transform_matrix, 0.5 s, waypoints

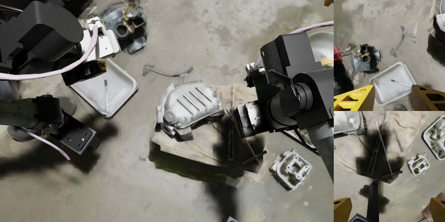R 257 -142 565, 17 -5 -98, 70 -70 16, 79. L 181 245 599, 61 -8 -79, -56 -75 -36, 36. Camera 39 -24 1064, 23 14 -96, 52 -85 0
right matrix: 0.697 0.696 0.173 0.257 0.712 -0.700 -0.048 -0.142 0.088 0.157 -0.984 0.565; gripper: 0.079
left matrix: 0.562 -0.561 0.608 0.181 -0.659 -0.747 -0.080 0.245 0.499 -0.356 -0.790 0.599; gripper: 0.036

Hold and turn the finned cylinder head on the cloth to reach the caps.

right matrix: 0.270 0.963 0.013 0.259 0.963 -0.270 -0.012 0.015 -0.008 0.015 -1.000 0.505; gripper: 0.078
left matrix: 0.560 -0.558 0.612 0.182 -0.658 -0.749 -0.080 0.245 0.504 -0.358 -0.787 0.600
